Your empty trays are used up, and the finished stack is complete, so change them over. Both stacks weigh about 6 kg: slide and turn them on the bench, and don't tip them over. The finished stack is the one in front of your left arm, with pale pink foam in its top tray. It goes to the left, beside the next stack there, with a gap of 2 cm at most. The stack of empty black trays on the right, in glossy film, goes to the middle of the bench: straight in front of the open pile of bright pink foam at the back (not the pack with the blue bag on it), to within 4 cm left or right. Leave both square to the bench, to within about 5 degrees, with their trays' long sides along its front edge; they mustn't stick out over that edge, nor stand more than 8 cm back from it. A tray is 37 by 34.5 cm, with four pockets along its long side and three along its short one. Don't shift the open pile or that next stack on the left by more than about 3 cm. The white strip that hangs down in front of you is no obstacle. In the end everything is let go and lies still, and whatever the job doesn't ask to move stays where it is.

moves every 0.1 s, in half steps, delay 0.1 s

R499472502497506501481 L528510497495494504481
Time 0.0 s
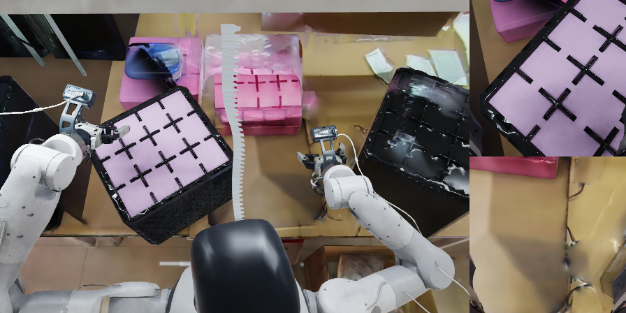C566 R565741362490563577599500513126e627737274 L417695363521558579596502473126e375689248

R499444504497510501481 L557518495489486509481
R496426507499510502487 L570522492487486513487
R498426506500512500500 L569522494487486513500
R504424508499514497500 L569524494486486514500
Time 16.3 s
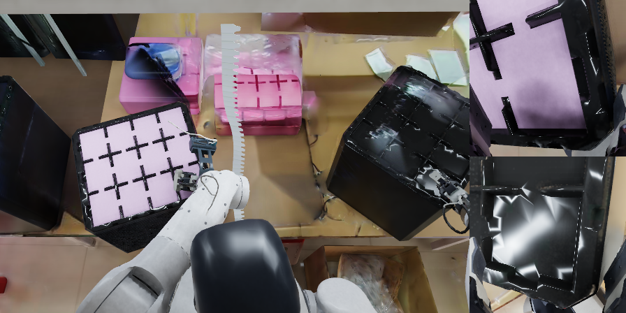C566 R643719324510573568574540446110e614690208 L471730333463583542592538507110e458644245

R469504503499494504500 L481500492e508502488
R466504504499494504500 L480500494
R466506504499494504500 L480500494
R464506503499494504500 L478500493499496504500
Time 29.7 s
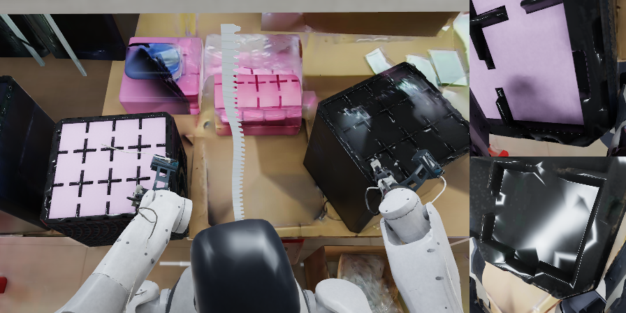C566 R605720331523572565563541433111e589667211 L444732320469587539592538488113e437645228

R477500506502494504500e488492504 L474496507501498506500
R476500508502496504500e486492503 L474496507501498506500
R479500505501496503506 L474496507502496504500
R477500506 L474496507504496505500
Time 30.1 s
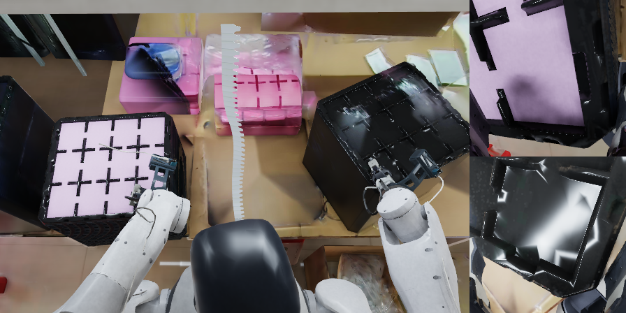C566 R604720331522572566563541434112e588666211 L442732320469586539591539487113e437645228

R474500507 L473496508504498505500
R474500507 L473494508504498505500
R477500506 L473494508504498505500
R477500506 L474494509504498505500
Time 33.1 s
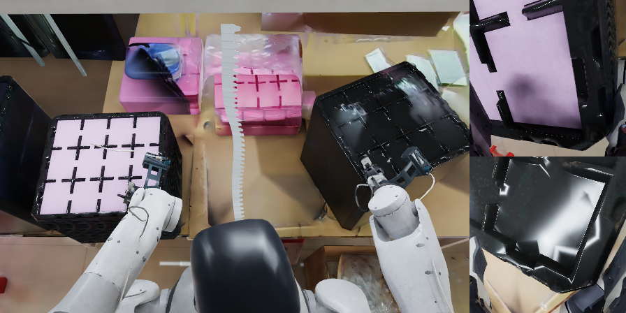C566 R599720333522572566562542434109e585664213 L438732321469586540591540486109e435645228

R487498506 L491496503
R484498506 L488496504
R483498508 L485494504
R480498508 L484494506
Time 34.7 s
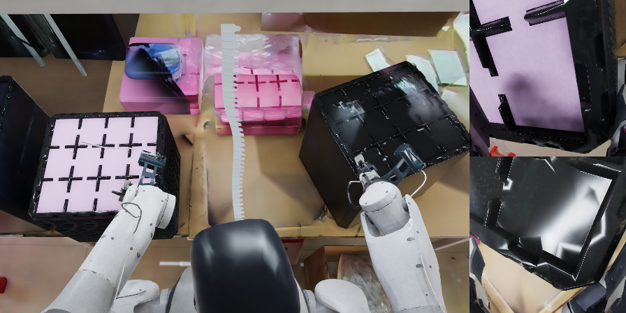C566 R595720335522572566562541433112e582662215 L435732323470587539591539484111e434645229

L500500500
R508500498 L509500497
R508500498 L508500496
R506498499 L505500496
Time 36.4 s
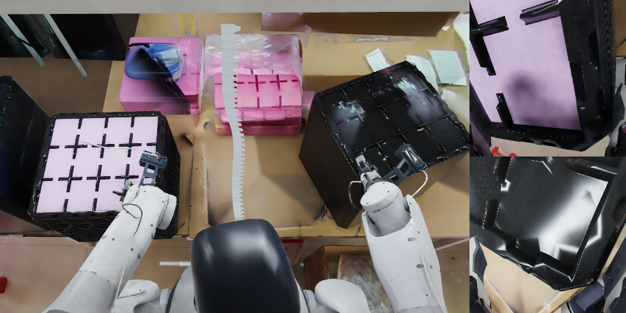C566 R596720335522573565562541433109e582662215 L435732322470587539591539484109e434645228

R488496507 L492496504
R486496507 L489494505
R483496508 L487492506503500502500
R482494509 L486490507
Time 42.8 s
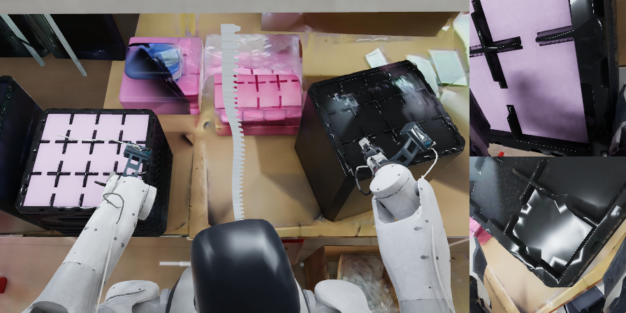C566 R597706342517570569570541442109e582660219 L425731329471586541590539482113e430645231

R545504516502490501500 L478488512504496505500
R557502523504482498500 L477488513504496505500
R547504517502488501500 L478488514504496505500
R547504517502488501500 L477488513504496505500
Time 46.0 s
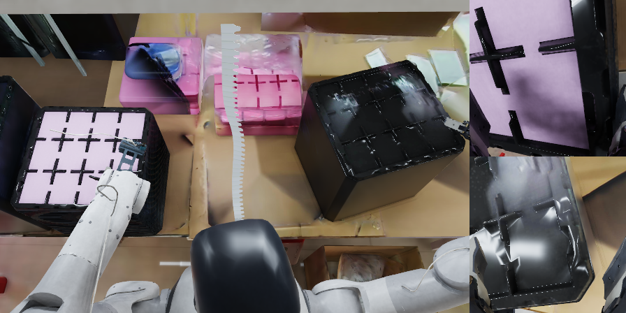C566 R658708367474561575594534505109e622687264 L421731332471586541590539482113e429645234

R503502502 L481488511504496505500
L481488511504496505500
L482488509505498503500
L482488509505498503500
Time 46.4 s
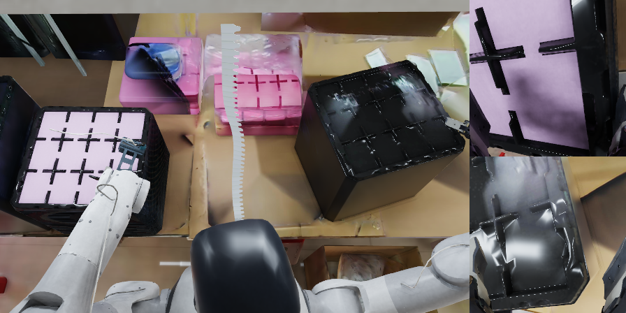C566 R659708367474561575594534505109e622688266 L421731332471586541590539482113e429645235

L482488509505496503500
L482488509506496506500
L482488509506496506500
L482488509504496505500
L483490508505496503500
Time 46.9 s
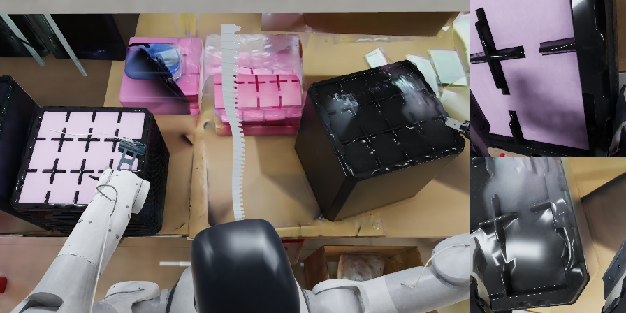C566 R659708367474561575594534505109e622688266 L421731332471586541590539482113e429645234

L483490508505498503500
L483490508505498503500
L483490508504496505500
L483490508504496505500
L483490508504496505500
L483490508504496505500
L483490508504496505500
R497514498499496502500 L492492504503498502500
R493528493499492504500 L502494501
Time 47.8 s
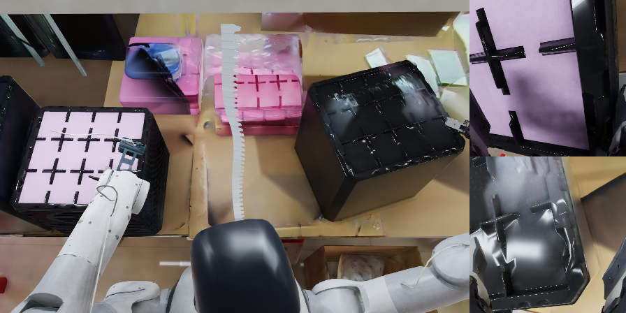C566 R658709367473560575594534507109e622689266 L421731332471586542590539482113e429645234

R491538492498490506500 L508492498502502501500
R491538492497488505500 L514490497500506500500
R492532494498490503500 L514474497498510499500
R493528496499494502500 L513456499500512500500
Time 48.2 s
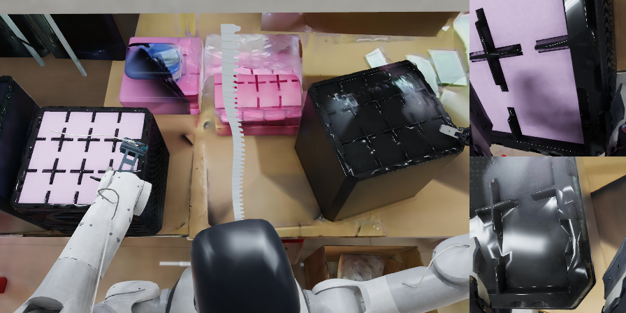C566 R656715366466560572592537513109e624691266 L423729331471586542590540480109e429645232

R491520496 L504446501503518499500
R492516494 L499450497503524499500
R493508493 L487468491503530499500
R496504492 L478484486503534499500
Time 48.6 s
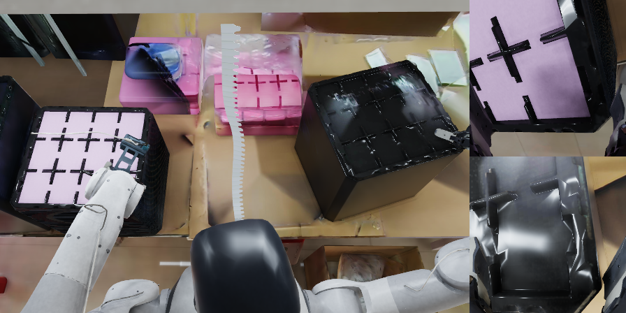C566 R655718365464559572592537515109e625692263 L423720330479586547584540464109e423649225

R494502491 L477498480501534498500
R491504492 L477502480501536498500
R489502491497500501500 L476502479499536497500e431550466
R489502491 L476502479499536497500e432554469
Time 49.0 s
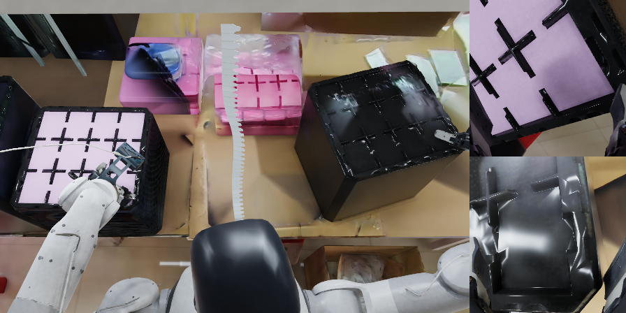C566 R654718364465560572592537514110e625691261 L419719326490586551573541445109e413655217

R489502491e507504483 L476500482501536498500
R488502492e507504483 L476500482501536498500
R486500493499500502500 L476500482501536498500
R486502493 L476500482501536498500
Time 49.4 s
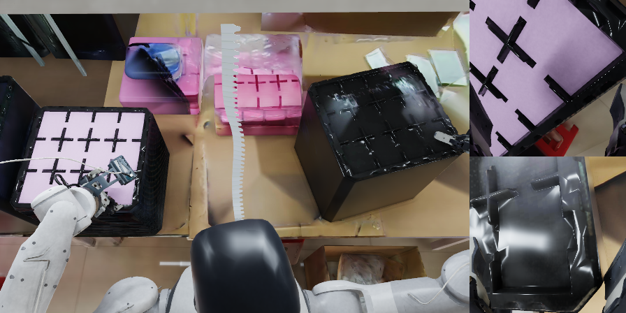C566 R654718362466560572592537512110e626691258 L414720321505586550552541425109e400668212

R484500492 L478502486502532497500
R486500493 L480508487502526497500e446566498
R484500494497498501500 L485518490499520497500e455560503
R486500496 L489524495501516498500
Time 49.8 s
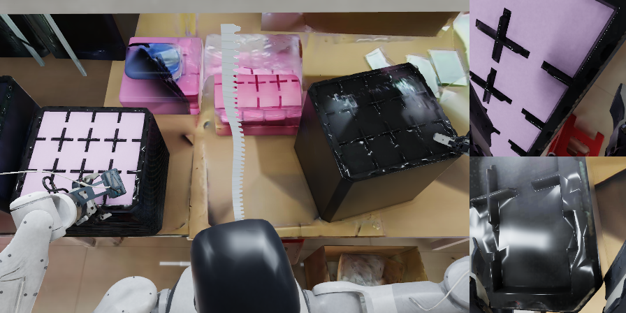C566 R653718361466560572592538511111e626691255 L410722318516586548536541416109e391679210

R486500493 L493532500501508498500
R486500493 L499540502
R486500493497498501500 L499544502
R486500493 L501546503
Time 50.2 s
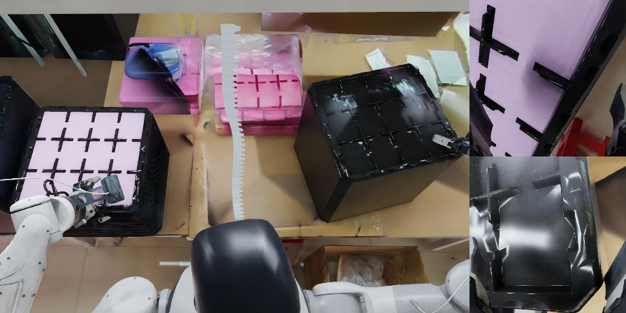C566 R652718360467561572592538511111e626690253 L409729319517586549533541415109e386686211

R486500493 L501528506
R486500493499498502500 L504512508
R486500493 L499502512
R486500493497500501500 L498500511
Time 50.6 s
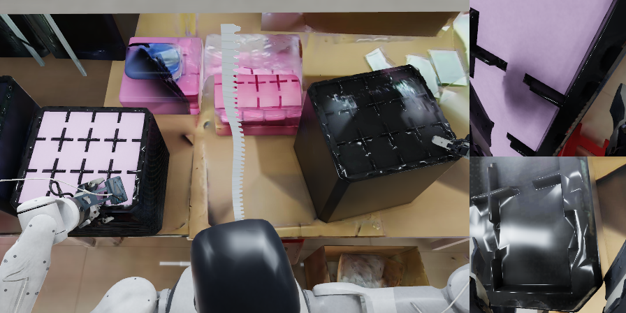C566 R651718358467561572592538510111e626690251 L410732320518586548533541415109e384688212

R486500493 L496498509
R484500492 L497498508
R484500492 L497498508
R486500493 L498496506
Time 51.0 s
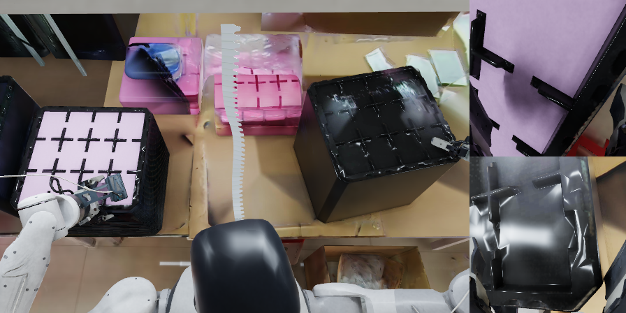C566 R651718357468562572592538509111e626690249 L409732322518586548533541415109e384688214

R486500493499498502500 L498496506
R486500493e493486493 L496496507
R484500492e493486493 L497498508
R484500492497498501500 L498498506
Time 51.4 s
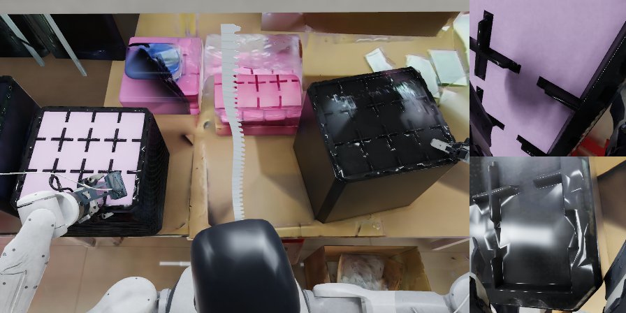C566 R650718356468561572592538508111e625689247 L409731323518586548533541415109e383687215

R484500492 L498498506
R486500493497498501500 L496496507
R484500494 L497496508e503488507
R483500493 L496496509e503488507
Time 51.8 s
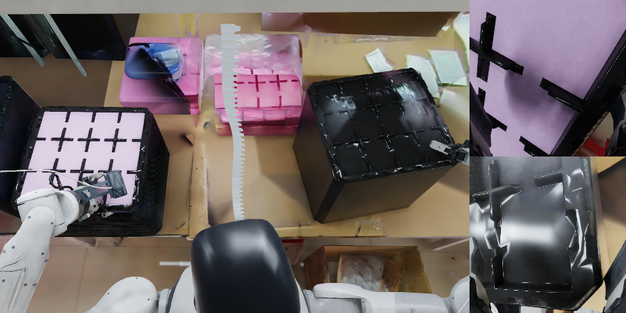C566 R649718355468562572592539507111e625688246 L409731323518586547533540414110e383687216

R484500492497498501500 L495496511
R484500492 L495494511
R484500492499500502500 L496494514
R486500493 L494494516
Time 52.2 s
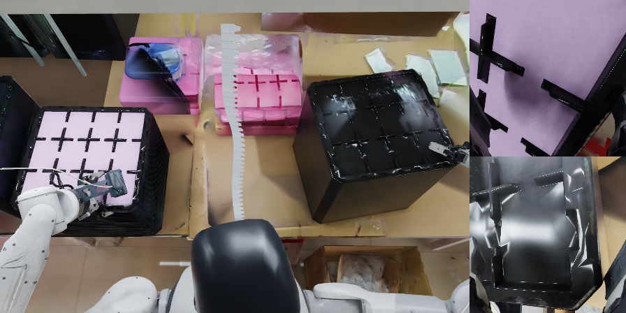C566 R648718353469563571592539506111e624687244 L409731324518586547532540414112e383686217

R483500493 L493494514
R483500493 L493494514
R486500496 L491494513
R487500498 L491494511
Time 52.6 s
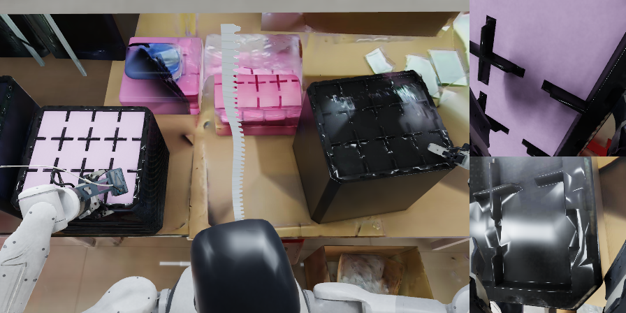C566 R647718352469563572592539505111e624687242 L410731325519586547532539414112e382686218

R488500499 L491494511
R488500499 L489494509
R488500499 L489494509
R488500499 L489494509
R488500499 L489494509
R488500499 L489494509
R488500499 L489494509
R488500499 L489494509
R488500499 L489494509
R488500499 L489494509
R488500499 L489494509
R496500499 L489494512
R504500501499500502500 L489494512
R509500508 L488494514
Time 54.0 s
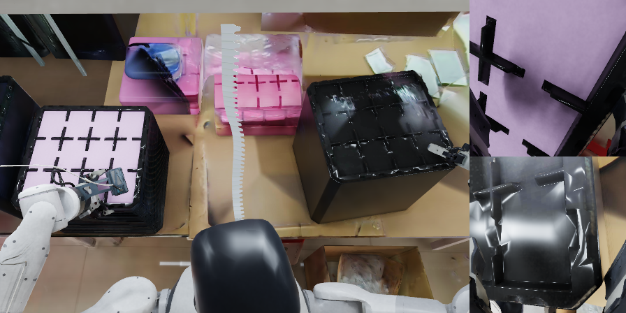C566 R647718352468563571592539506110e624687243 L410731325519586546532539414112e382686219

R510500517 L488494514
R500500500 L500500500500500500500
R500500500 L500500500
L499502494
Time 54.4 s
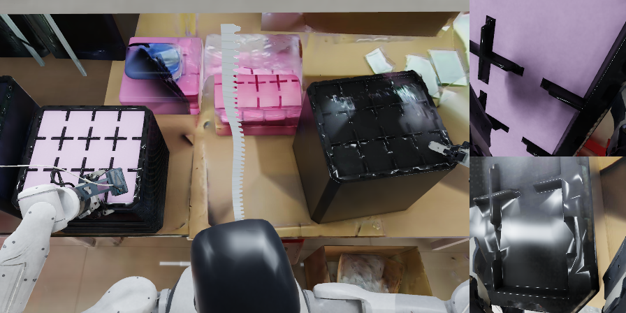C566 R648718354468562572591540506109e624687244 L410731325520586546532539414109e382686218

R503500502 L499502494
L499502494e503500495
hold
hold
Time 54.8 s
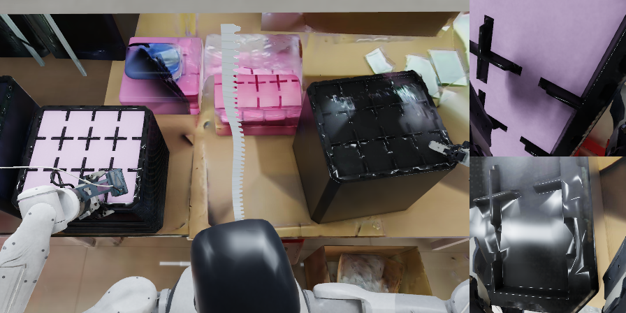C566 R648718354468563571592540506109e624687246 L410731324519586547532539414109e383686218

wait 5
R497502529 L501500503
R495504557500498500500 L499498504
R491508571500496500500 L500496507
R493512572500496500500 L497494508
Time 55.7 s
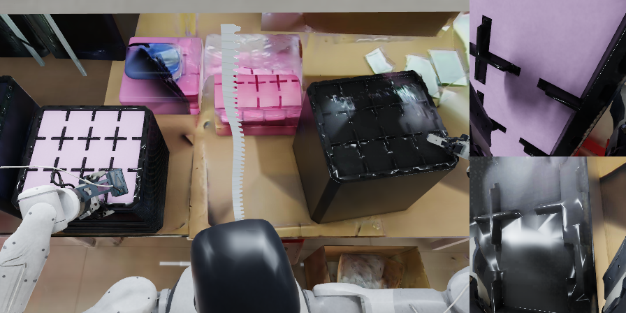C566 R647717361468562571591540506109e624687252 L410731324519586546532539414109e383686218

R493512572 L499494509
R493510572498496499500 L500494507
R490508561 L500492507
R492510552 L499492509
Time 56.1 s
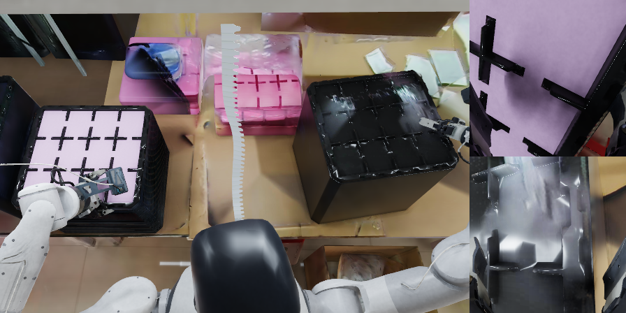C566 R645718375466562571591540509109e622689267 L410731325519587546531539413109e382685219

R489508538 L501490510
R487506530 L499490512
R487502515 L499488512
R485502504 L498488513
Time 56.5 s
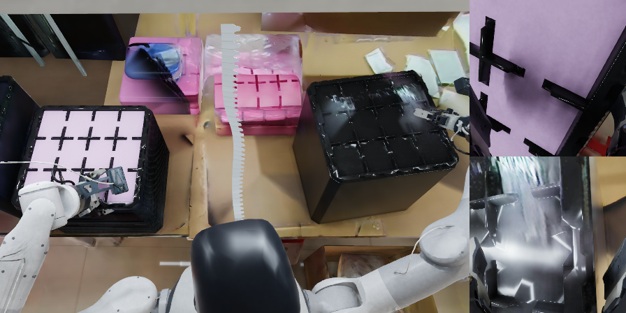C566 R644719382467562571592539508109e619690275 L410731325519587545531538413111e382685220

R484500499 L498488513
R481500497 L497488515
R478502497 L496488514506496499500
R476504496 L496488514506496499500
